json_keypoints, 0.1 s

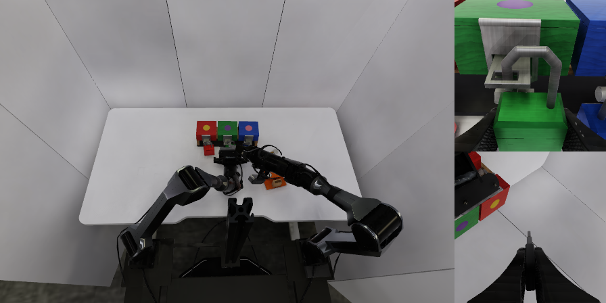R 301 -37 258, 59 72 -36, -31 62 73, 7. L 425 -11 47, 94 -2 -34, -2 -100 1, 48. Camera -140 27 1003, 50 -2 -86, -1 -100 2
{"right": {"points": [230.0, -123.1, 301.0, 305.0, -44.8, 248.0, 296.8, -28.3, 267.4]}, "left": {"points": [312.2, -8.6, 88.2, 424.3, -45.5, 47.8, 425.8, 22.6, 47.2]}}

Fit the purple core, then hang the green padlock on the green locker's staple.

{"right": {"points": [228.6, -118.4, 305.0, 306.6, -49.4, 244.6, 304.4, -36.5, 259.8]}, "left": {"points": [312.9, -6.9, 77.1, 425.7, -21.6, 37.0, 426.1, 3.1, 36.7]}}
